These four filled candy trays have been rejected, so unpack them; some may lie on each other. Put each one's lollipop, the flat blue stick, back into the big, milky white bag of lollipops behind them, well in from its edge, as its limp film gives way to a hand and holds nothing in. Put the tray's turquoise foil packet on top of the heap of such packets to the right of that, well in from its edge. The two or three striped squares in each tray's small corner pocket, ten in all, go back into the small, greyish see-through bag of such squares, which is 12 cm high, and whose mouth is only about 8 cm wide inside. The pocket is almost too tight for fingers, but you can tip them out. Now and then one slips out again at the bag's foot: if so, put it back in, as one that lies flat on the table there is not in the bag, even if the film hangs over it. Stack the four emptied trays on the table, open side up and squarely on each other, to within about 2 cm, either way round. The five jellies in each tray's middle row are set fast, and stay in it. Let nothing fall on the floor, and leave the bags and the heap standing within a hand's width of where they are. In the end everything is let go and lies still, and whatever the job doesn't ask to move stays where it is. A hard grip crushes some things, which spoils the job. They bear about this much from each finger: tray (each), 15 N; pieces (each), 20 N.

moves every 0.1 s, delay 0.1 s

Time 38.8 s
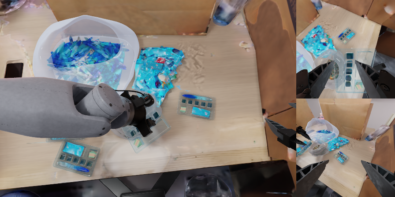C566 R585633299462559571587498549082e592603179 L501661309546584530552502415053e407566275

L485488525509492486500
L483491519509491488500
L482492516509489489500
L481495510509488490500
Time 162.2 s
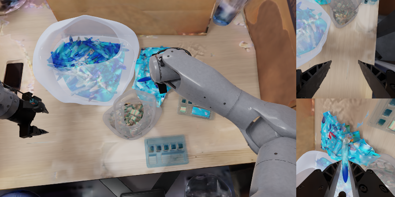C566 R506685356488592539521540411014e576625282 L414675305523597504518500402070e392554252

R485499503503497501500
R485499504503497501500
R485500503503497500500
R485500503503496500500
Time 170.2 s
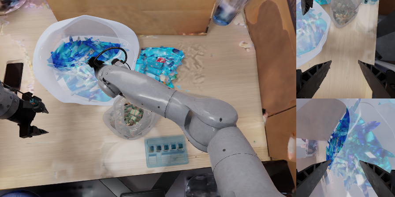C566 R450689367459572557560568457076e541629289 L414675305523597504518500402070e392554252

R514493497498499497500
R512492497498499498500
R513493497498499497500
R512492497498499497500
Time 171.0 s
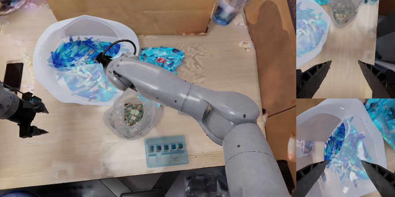C566 R460683364463577551566561455082e551625291 L414675305523597504518500402070e392554252

R513496496498499497500
R514497496498499497500
R514497496498498497500
R514496496497498497500
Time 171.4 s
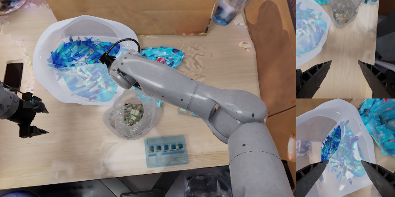C566 R465682362466581548569556454082e555623291 L414675305523597504518500402070e392554252

R514496496497499497500
R509497498
R509498498499499499500
R512499496499498498500
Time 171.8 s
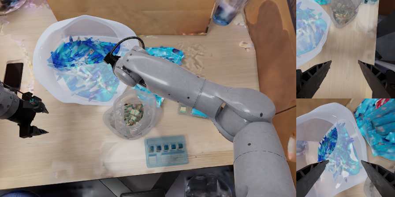C566 R470681360468583545571552454082e558622292 L414675305523597504518500402070e392554252

R514499496499498497500
R514500496498498497500
R514500495498498498500
R515500496498499498500
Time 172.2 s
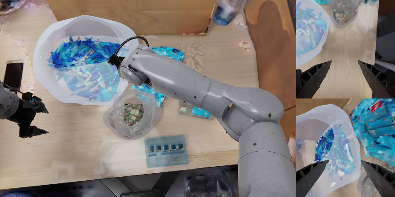C566 R475681359470585542575549455082e562620291 L414675305523597504518500402070e392554252

R515500496498499497500
R510500497
R509500497499498499500
R512501495499498498500
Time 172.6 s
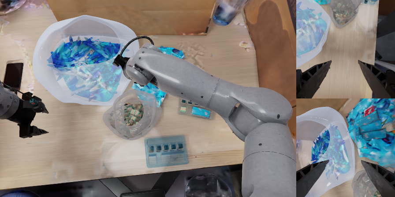C566 R480681357472587540577546455082e566619291 L414675305523597504518500402070e392554252

R515501496499498497500
R514501495498498498500
R514501495498498498500
R515501495499498497500
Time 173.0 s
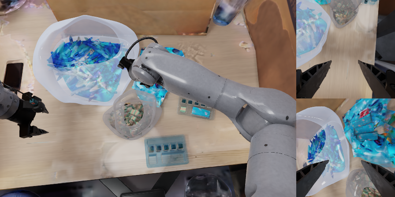C566 R485681355473589537579542456082e570618290 L414675305523597504518500402070e392554252

R514501496499498498500
R510501497
R510501497499499498500
R512501495498498498500
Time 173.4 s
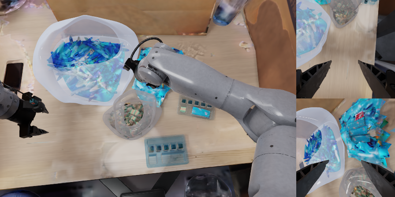C566 R491681353475590535581539458082e573617288 L414675305523597504518500402070e392554252

R514500495498498498500
R515500495499498498500
R514500495499498498500
R514501495499498498500
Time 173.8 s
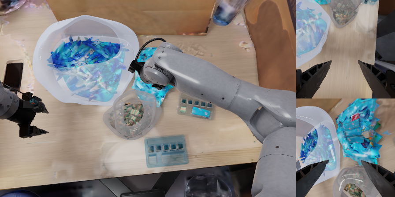C566 R496681351476591533584536459082e577616287 L414675305523597504518500402070e392554252

R514501495499498498500
R510501496
R510500497498499498500
R512500495498498498500
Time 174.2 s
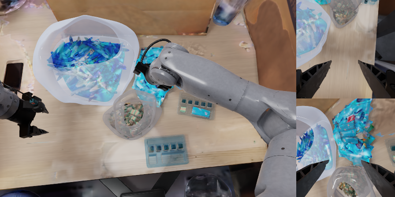C566 R501682349478593531586533461082e580615285 L414675305523597504518500402070e392554252

R514499496499498498500
R515500495498498498500
R514500495
R515500495499499498500
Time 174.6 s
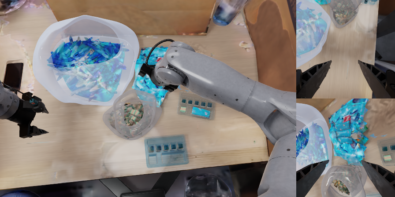C566 R506681347480594528588530462082e583614284 L414675305523597504518500402070e392554252

R515500494498498498500
R510500496
R510500497499499499500
R511500495499498498500
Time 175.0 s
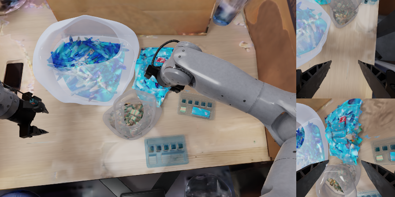C566 R511681345481595526589528464082e586612282 L414675305523597504518500402070e392554252

R514500495
R514500495498499498500
R515500494498498498500
R514500495499498499500
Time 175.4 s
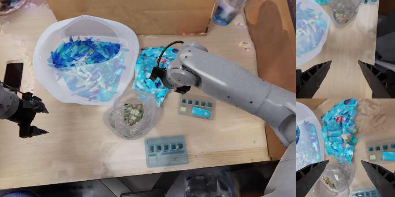C566 R516681343483596524590524465082e589611280 L414675305523597504518500402070e392554252

R514500495498499499500
R509500496e505492498
R510500497499499499500e505492498
R512500497499498498500
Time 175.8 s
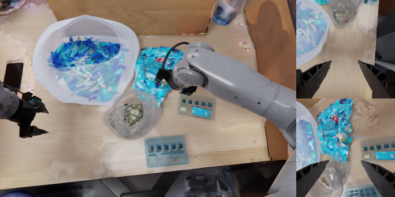C566 R521681341484596522591522466082e592609278 L414675305523597504518500402070e392554252

R514501495
R514502494498499498500
R514502494498499498500
R514502495498498499500
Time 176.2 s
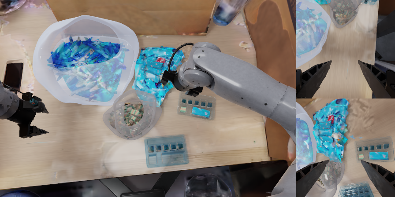C566 R526682339487597520593519468082e595607276 L414675305523597504518500402070e392554252

R514501495498498499500
R510501496
R509502496499499499500
R511505495498499498500
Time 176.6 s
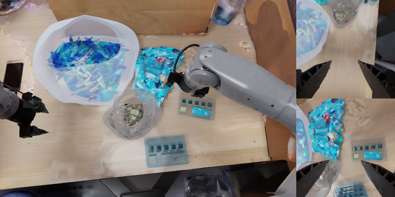C566 R531682338488598517594517469082e597606274 L414675305523597504518500402070e392554252

R513506495498499498500
R514506494498498499500
R515506494498499499500
R515506494498499498500
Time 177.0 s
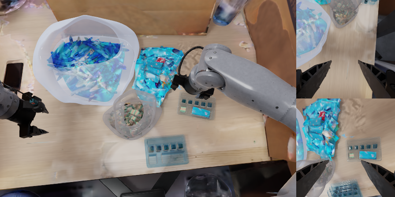C566 R536684336489598515595515471082e599605272 L414675305523597504518500402070e392554252

R513506494498498498500
R509505496
R509507497499500499500
R510509496498499499500
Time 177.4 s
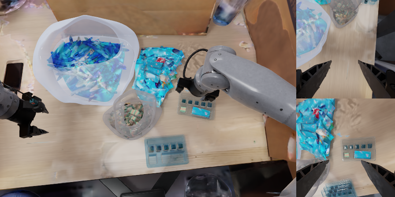C566 R541685334491599513595512472082e600605270 L414675305523597504518500402070e392554252

R511511494497498498500
R512510495498499498500
R512510495498499498500
R512511495497499498500
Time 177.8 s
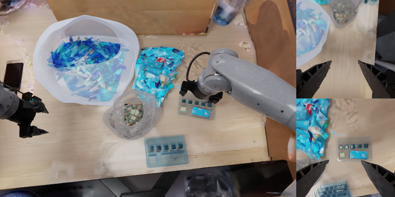C566 R545689332494599510596509474082e601605269 L414675305523597504518500402070e392554252

R511511495497499499500
R507507496
R507509496498499499500
R508512496498498498500
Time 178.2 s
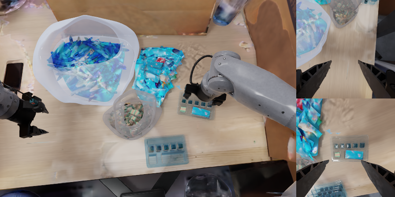C566 R549692331495600507597506475082e601605269 L414675305523597504518500402070e392554252

R508513496498498498500
R505512496498499499500
R505511496498499499500
R504510496
